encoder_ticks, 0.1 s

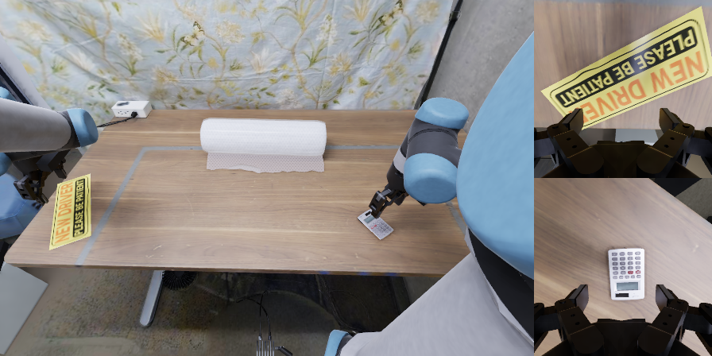R joints -204 -86 130 -134 -90 125, 435 -294 83, 1 1 -100, -51 86 0, 75. L joints -158 -65 103 -132 -80 112, 497 636 87, 1 18 -98, -100 0 0, 85. Camera 44 6 627, 67 2 -74, 2 -100 -2
-273,1070,3522,524,1029,3471,75,246,1308,3222,543,1135,3323,85

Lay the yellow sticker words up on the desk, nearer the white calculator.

-275,1066,3525,533,1024,3478,75,251,1303,3226,537,1140,3326,85
